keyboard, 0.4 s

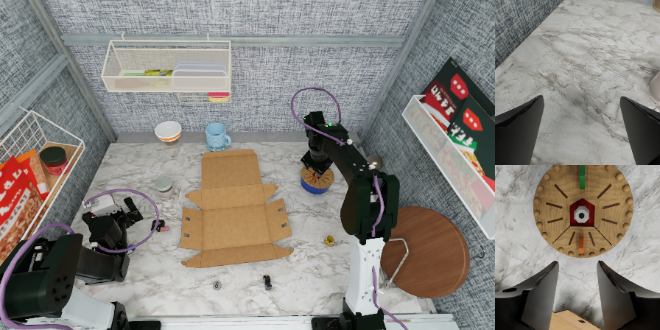R 257 688 570, 33 87 36, 69 4 -73, 43. L -422 714 415, -42 14 90, 90 -4 43, 85. Camera 806, 1 76 65, 100 -1 0

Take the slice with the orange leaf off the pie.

R> w3
